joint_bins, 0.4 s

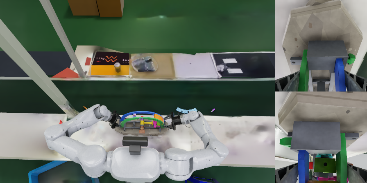R joints 118 29 -144 -76 -142 18 -69, 355 -192 87, -2 87 -50, -100 -2 0, 52. L joints 21 -25 7 -104 148 -20 45, 349 141 88, 1 -50 -87, 100 2 0, 52. Camera -124 -32 1317, 53 4 -85, 3 -100 -2

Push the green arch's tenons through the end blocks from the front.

134 126 118 128 132 130 130 33 128 128 128 128 128 128 128 32
